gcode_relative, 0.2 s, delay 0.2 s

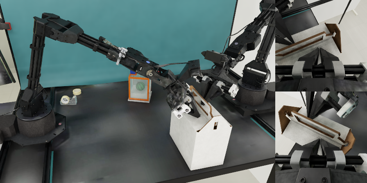R -178 -120 184, -33 64 -69, 89 46 0, 0. L -241 -65 183, -30 -67 -68, -92 40 1, 0. Camera -811 277 627, 84 -21 -49, -24 -97 0

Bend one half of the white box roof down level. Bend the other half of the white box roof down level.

T1 G91 G1 X-0.1 Y0.4 Z-1.1
T2 G91 G1 X0.1 Y-0.1 Z-0.8 A0.2 B-0.2 C0.0 S0.0
